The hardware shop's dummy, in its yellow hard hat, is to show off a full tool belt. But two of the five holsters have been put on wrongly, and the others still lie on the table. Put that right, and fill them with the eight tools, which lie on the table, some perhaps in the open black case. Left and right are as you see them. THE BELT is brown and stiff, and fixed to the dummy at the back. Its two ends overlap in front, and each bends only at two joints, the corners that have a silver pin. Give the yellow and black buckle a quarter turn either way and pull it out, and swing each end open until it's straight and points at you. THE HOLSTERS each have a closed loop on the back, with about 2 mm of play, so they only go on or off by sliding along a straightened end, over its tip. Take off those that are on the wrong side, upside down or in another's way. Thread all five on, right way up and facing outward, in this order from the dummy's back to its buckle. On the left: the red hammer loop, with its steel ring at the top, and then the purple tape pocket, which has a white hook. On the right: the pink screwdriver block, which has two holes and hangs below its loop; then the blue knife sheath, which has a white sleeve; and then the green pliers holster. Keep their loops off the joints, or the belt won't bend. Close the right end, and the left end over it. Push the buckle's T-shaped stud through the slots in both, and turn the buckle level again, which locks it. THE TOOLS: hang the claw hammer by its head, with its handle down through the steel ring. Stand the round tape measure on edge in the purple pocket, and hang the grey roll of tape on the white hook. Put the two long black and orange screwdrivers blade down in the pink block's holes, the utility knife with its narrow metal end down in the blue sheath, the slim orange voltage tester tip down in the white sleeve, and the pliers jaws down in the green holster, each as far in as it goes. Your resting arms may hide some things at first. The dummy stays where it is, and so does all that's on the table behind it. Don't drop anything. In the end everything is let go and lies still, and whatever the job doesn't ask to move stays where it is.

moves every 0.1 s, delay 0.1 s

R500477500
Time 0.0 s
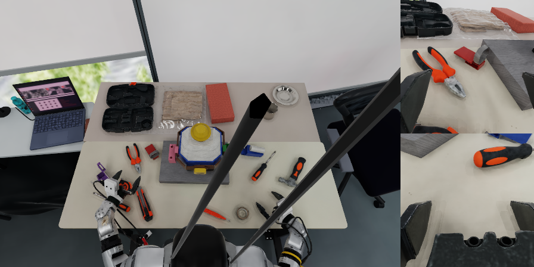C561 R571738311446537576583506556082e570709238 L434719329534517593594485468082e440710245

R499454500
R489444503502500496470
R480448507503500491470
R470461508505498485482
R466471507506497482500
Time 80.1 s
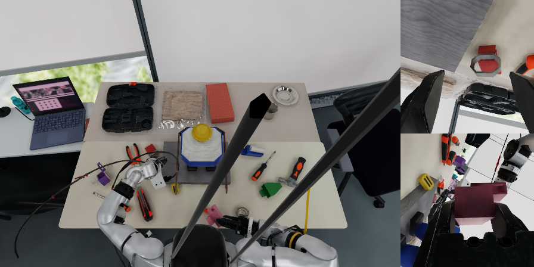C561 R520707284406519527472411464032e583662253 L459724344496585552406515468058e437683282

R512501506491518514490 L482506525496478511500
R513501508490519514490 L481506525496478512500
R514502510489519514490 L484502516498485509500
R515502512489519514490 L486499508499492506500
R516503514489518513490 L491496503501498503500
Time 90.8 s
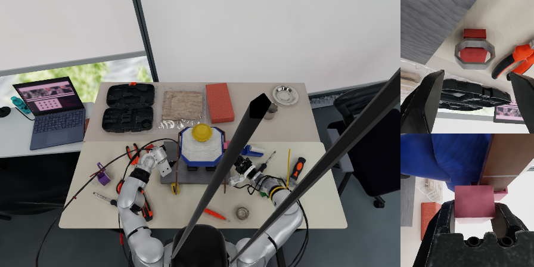C561 R532709351431499572501400500032e573680285 L454727353471586542418500443058e449683293

R501499512
R501499511
R501499512
R501499511
R501499511
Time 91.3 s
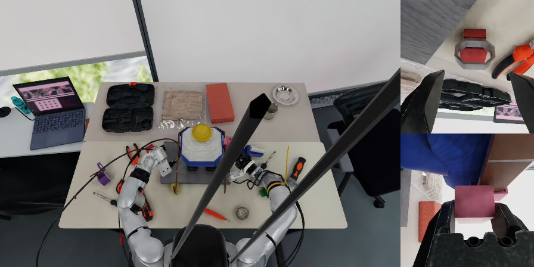C561 R532709355431499572501400500032e570682288 L454727353471586542418500443058e449683293

R501498511
R501499510
R501499507
R501499504
R500499502
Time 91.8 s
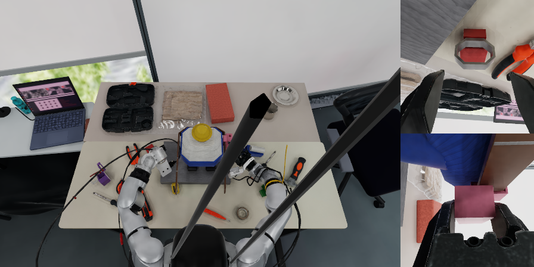C561 R532709358431499572501400500032e567684290 L454727353471586542418500443058e449683293

R500499502
R500499502
R500499502
R500499502
R500499502
hold
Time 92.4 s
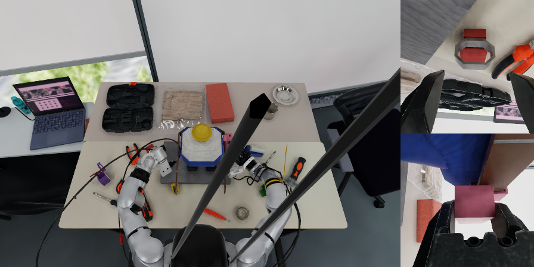C561 R532709358431500573500400500032e567683290 L454727353471586542418500443058e449683293

hold
hold
hold
L497513506
L494523510
L490525511
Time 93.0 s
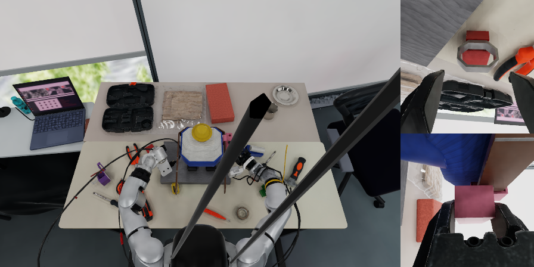C561 R532709359431500573500400500032e566683291 L454729355472587542418501443058e451683293

L487520508
L489517507
L491511504
L491506501
L494503499
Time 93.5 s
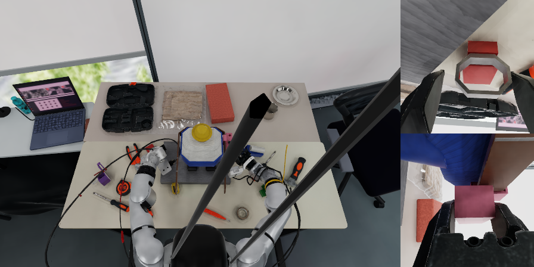C561 R532709359431500573500400500032e566683291 L452736358472586542418502442058e458683296

L497501499
L498500499
L498500499499501501460
L497501499499500501460
L497501499499500501460
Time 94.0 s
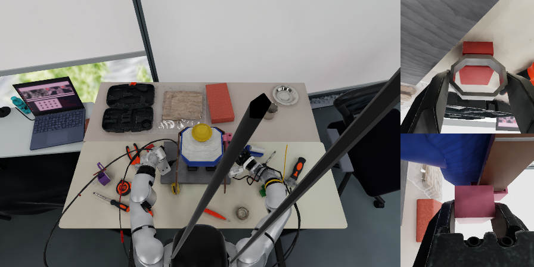C561 R532709359431500573500400500032e566683291 L451737358472586542418501443046e458683296

L498501499500500501460
L499501499500500500460
L501489500
L500477499
L502479500
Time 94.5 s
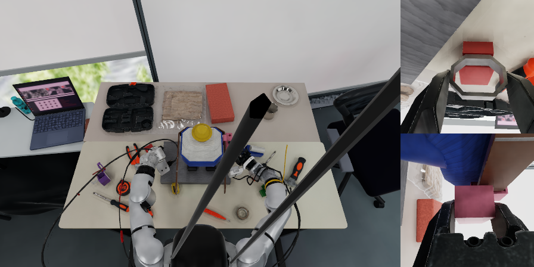C561 R532709359431500573500400500032e566683291 L450735358470586541418499442046e458683296

L507488502
L507496502
L504496502
L504497502
L504497502
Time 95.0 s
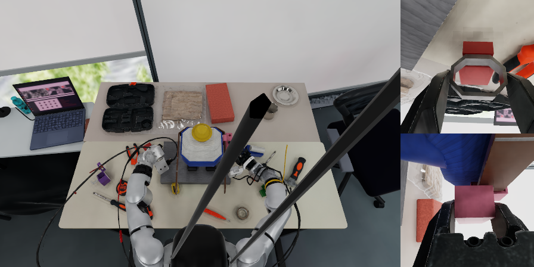C561 R532709359431500573500400500032e566683291 L450732357470586541418499443046e455682296

L503497502
L502498502
hold
hold
hold
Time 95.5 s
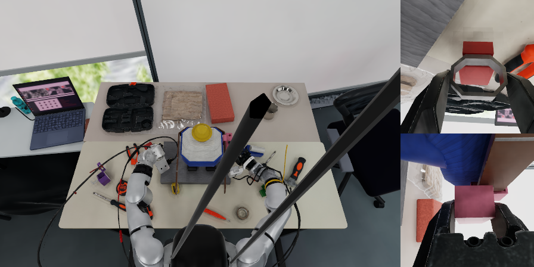C561 R532709359431500573500400500032e566684291 L451731358471586541418500443046e455681296

hold
R500500500501500500520 L501494490496497494490
R501500500501500500520 L501488479493494487490
R515500496501500500516 L505486473491494484490
R531498492501500499500 L509487473490495483490
R533499491 L510489479492497486490
